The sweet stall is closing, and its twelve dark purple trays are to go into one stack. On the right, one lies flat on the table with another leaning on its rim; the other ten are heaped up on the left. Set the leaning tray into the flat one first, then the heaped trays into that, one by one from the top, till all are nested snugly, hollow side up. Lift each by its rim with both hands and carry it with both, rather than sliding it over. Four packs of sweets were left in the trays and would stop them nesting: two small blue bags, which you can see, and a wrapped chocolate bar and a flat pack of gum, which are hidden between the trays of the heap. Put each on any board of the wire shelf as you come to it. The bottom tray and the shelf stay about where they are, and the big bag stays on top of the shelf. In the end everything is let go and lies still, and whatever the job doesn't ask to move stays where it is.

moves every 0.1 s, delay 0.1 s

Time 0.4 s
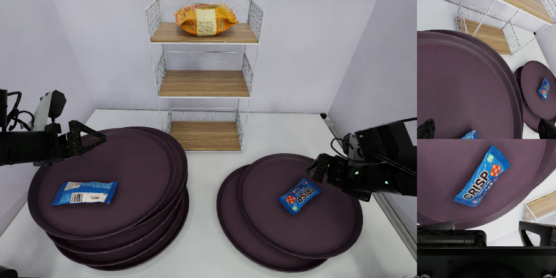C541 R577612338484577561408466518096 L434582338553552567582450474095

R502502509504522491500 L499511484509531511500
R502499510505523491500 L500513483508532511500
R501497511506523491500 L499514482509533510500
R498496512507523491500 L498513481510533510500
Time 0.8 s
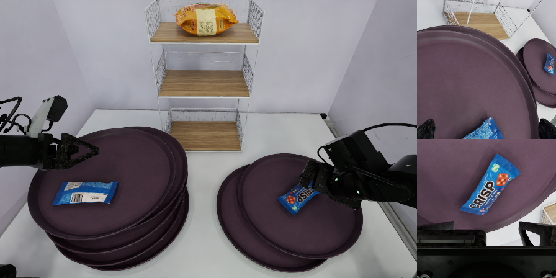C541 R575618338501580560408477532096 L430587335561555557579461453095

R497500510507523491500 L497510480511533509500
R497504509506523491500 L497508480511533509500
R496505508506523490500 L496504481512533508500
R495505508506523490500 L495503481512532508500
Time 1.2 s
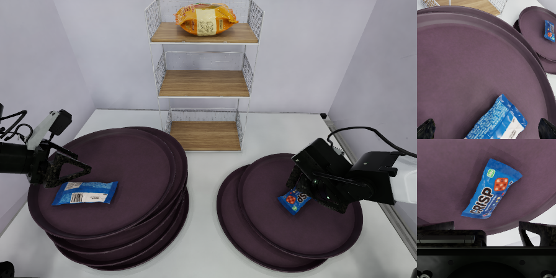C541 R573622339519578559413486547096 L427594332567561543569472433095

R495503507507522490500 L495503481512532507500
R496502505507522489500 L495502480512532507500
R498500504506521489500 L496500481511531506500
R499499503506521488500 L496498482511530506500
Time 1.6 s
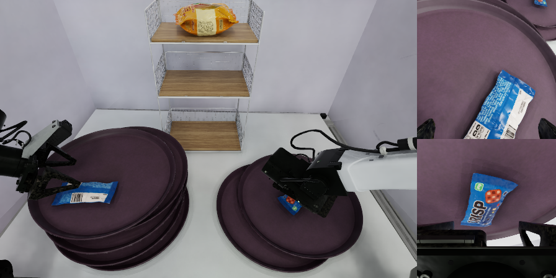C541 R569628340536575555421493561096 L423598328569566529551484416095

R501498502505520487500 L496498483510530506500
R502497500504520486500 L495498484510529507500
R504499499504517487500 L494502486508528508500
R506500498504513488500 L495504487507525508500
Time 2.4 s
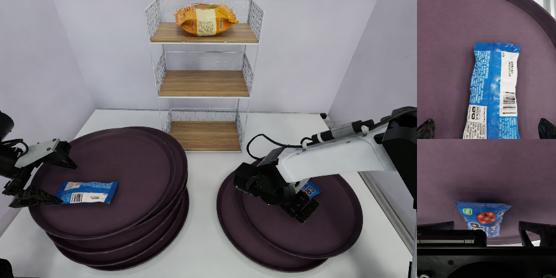C541 R567635340559569542442501581096 L419603325567574510511504401095

R502495502503499494500 L503505494498503498500
R502497502502499494500 L503507494497502498500
R502497502502499494500 L503508494497501497500
R502496502502499494500 L503506495497501497500
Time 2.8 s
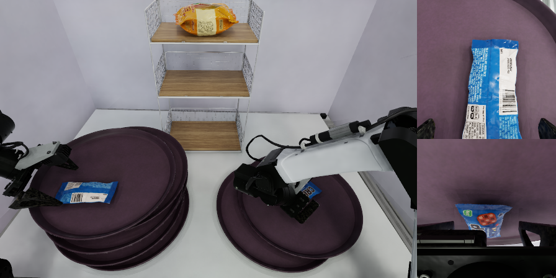C541 R567635340560568542442501582096 L418604324566574509509505400095

R501495503503499495500 L504503495498501497500
R501493503503498495500 L504500496498501497500
R501493503503498495500 L504500495498501497500
R501493503503498495500 L504499495498501497500
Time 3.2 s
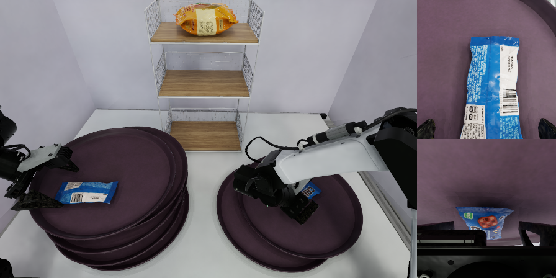C541 R568636340561568541442502582096 L418605324566574509508505400095

R501493503502499496500 L504499495497501497500
R501495502501499497500 L504499495497501497500
R501495501 L504499495497500497500
R501497500 L503498495498500497500
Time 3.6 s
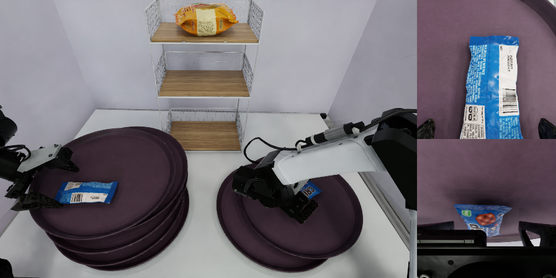C541 R568635341562565544441501581096 L418606324566574508508505400095

R500498499 L503497496
L503497498
L502497499
L501498500
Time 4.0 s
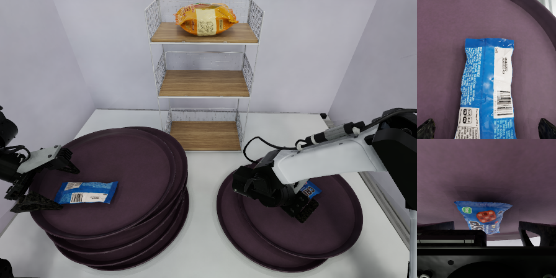C541 R568634341563564544441502581096 L419606323568573507507503400095

hold
hold
hold
hold
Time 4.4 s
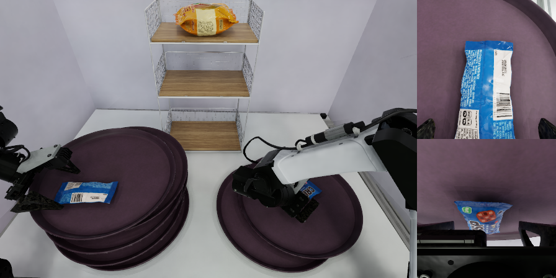C541 R568634341563564544441502581096 L419605323568573507507502400095

R499506500500501500487 L500505501500500501487
R498511500500502500487 L500509501500501501487
R497514500500502500491 L501511501500501501491
R496515500 L501511503
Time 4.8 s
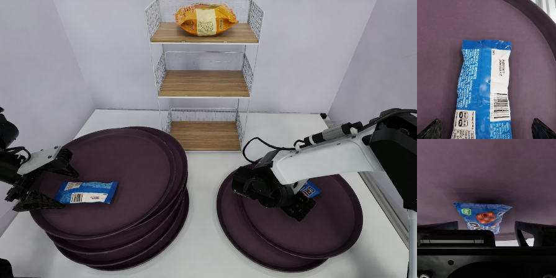C541 R568635341563564544442502581083 L420606322569572506507501400083

R497511500 L500509505
R496510501501501503494 L499509506502501502494
R496510502502501503494 L499510506502501502494
R497510502501501503488 L499509505501501502487
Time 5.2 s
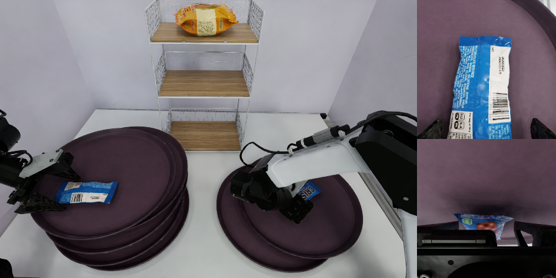C541 R568638340565563543442504582080 L420608322569572506507501400079

R498509501501501502491 L499507505501501501491
R498506501501501502480 L499504505501501501480
R498504500500501502485 L499502505501501501486
R499503500500501502481 L500500504501501501481
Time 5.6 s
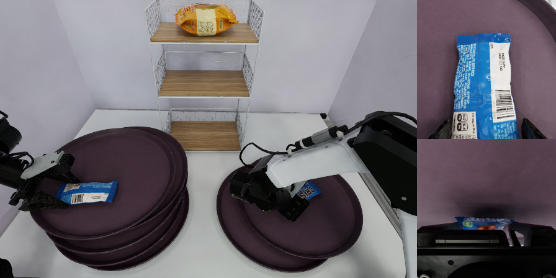C541 R567638341564563543443502582063 L420609322569572506507501400062

R498501500500500502485 L500499504501501502486
R498502500500500502486 L500499504501501502486
R498502500500500502487 L499499504501501502487
R498502500500500502489 L499499504
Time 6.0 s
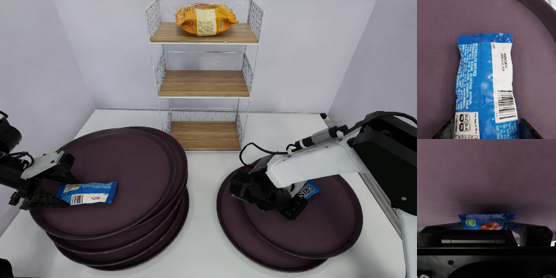C541 R567638341564563543443502582057 L420609322569572506507501400059

R498502500500500502491 L499499504
R498502500500500502491 L499499504
R498502500500500502491 L499499504
R499502499 L498499504
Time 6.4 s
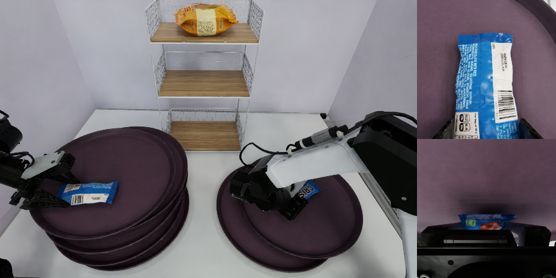C541 R567638341564563544443502582055 L420609322569572506507502400059

L498500503
L498502502
L499502501
L499501501
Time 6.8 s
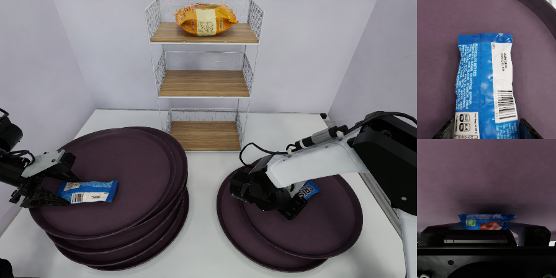C541 R567638341564563544443502582055 L420609323568573506506502400059

hold
hold
hold
hold
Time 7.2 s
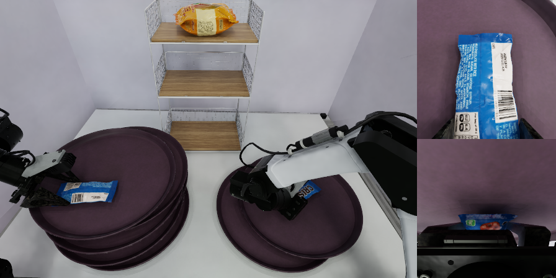C541 R567638341564563544442502582055 L420609323568574506506502400059

hold
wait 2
R500494500 L500493500
R500486500 L500486500
R501475500499497500490 L502475505501494501490
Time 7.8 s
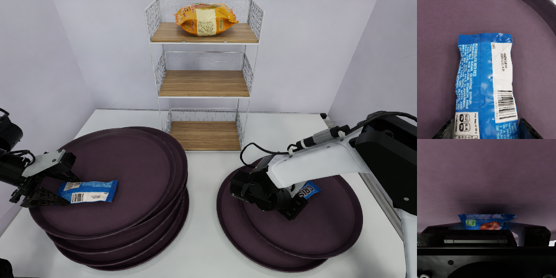C541 R567638341563564544442501582055 L419608323567574507506503400059

R504465500498494499490 L505467507500488500490
R512453500499495497490 L512473512499484500490
R521447498499497495490 L517480518500482500490
R528450496498499492490 L517490522499482499490
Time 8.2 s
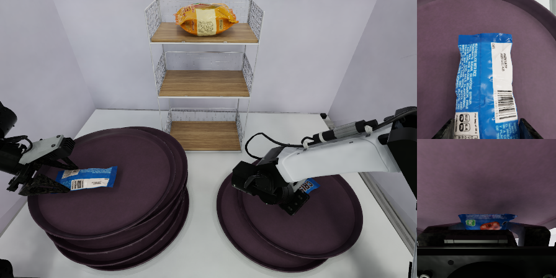C541 R565631341557568546440495580055 L421601327566574514514506401059

R534451493498503490490 L517496526500481499490
R537451492499505489490 L516499528502480500490
R538448492500507489490 L519500528503480500490
R531454495501507490490 L513501521503484500490
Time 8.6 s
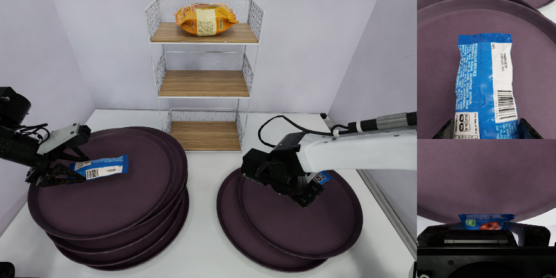C541 R570620339558568545441496581054 L428599332563574522528504404059

R527449497502505491490 L514501522503483500490
R526446497502503492490 L517501522503481500490
R527440495502502492490 L523502523504480500490
R525446496502502492490 L518500519505483500490
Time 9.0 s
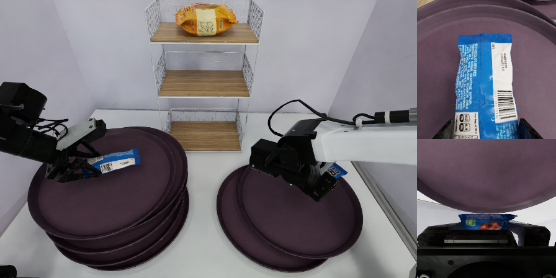C541 R574611337560568542445497583054 L434599337559575529540504408059

R518445495499495492490 L520497522507479499490
R513445493495488492490 L525495523507476499490
R511451494495487491490 L525495520508478499490
R507453495494483493490 L529492520508476498490
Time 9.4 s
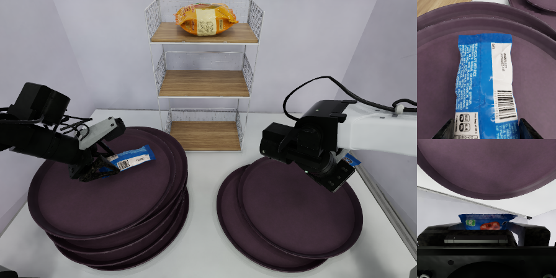C541 R577599336558569544442496582054 L444600339554576537551506414059

R502459493492480493490 L528492522509472498490
R499468495491481492490 L523493521508474498490
R496469495491480493490 L529493520508473498490
R494470496491480494490 L530489523509471497490
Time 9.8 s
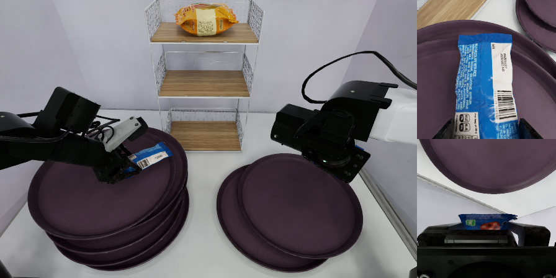C541 R575590335550571550430499571054 L454601339546576546564508423059

R495473496492481495490 L529484524511472496490
R493472496493480496490 L535479522512473494490
R493472496493479496490 L534477523513470494490
R493474497494481497490 L531477523512472494490
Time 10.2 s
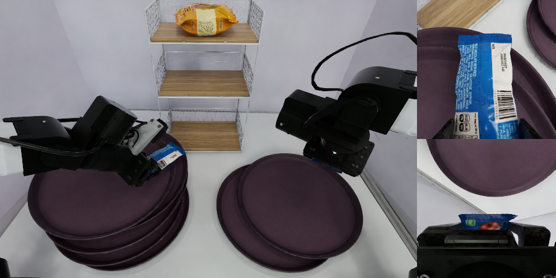C541 R571585334540575552418504558054 L465602340535576555576512437059

R491474498494480498490 L534480520512472494490
R489474497494479498490 L531483519511471494490
R489476498495481498490 L526485518510473495490
R487475499496480500490 L528488518510472495490
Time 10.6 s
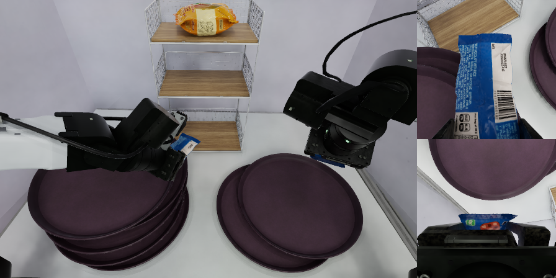C541 R567581333529580553409505541054 L479599343524571566588513454059

R485475499496479500490 L527491518510471496490
R487476500496481501490 L522491518510473497490
R485474500497481502490 L521497522509474497490
R483476500496480502490 L516501527509473497490
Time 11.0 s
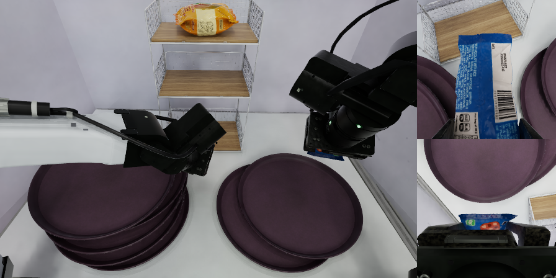C541 R561576332516584552403504524054 L492599347513568572596511473059

R485479501497482502490 L513499529509475497490
R484481502497482502490 L507505534509478497490
R483484504497483501490 L497510537508480499490
R480484506497482502490 L494511543508481498490
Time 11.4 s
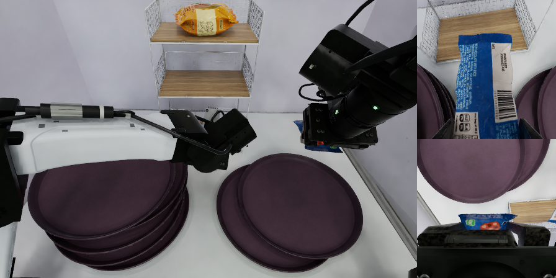C541 R555571331502586550400499506054 L500603353501566575599508492059

R485488507499487501490 L491504538508484499490
R483489508499486502490 L485506540508486499490
R479486511500486504490 L482507541507487500490
R474483514500485506490 L485506542508488499490
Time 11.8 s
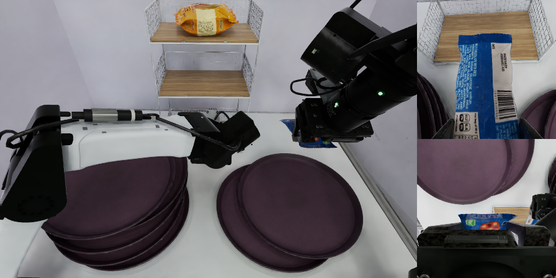C541 R550569330491588546401495490054 L501609362494565575600506503059

R467480520503485508490 L486508546508489498490
R462481523504484509490 L484510545508490499490
R462482524505485509490 L486506540508492499490
R462482531509489510490 L489503538509493498490
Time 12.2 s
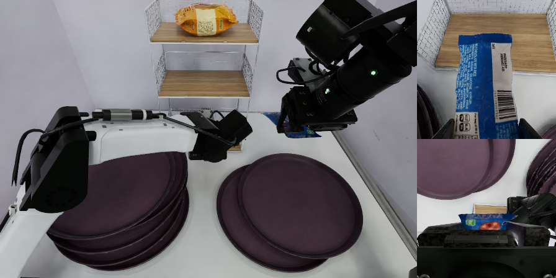C541 R540565333477587543404487476054 L497616372488565575599506511059

R464482536512492510490 L489502536508494498490
R464481542515495511490 L490502536508495498490
R472481537513497509490 L491499530507496499490
R475482543516500508490 L490500530507496499490
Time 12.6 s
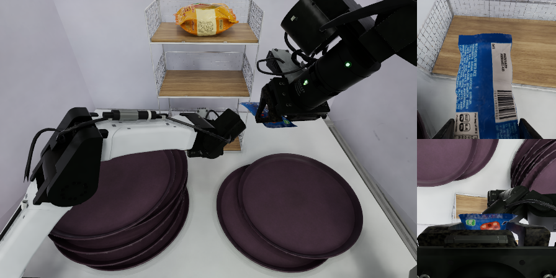C541 R530564340466583545408481466054 L495620380485564575599504516059

R477482548519503507490 L490502530506496499490
R477482554521505507490 L490503532506496499490
R479487560523509505490 L488506534506496499490
R484493565525512503490 L486508534505496499490
